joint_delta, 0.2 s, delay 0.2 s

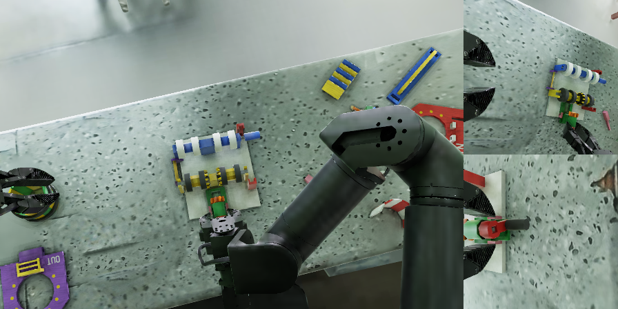R joints -102 -17 134 -138 35 42 68, 319 -17 60, 43 1 -90, -2 100 1, 35. L joints -101 90 -97 -119 43 34 -61, 401 301 212, 14 -56 -82, -97 -25 0, 26. Camera 148 -13 1018, 31 -5 -95, -17 -99 0

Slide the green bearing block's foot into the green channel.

R527494498479546515541501 L500500500500500500500501
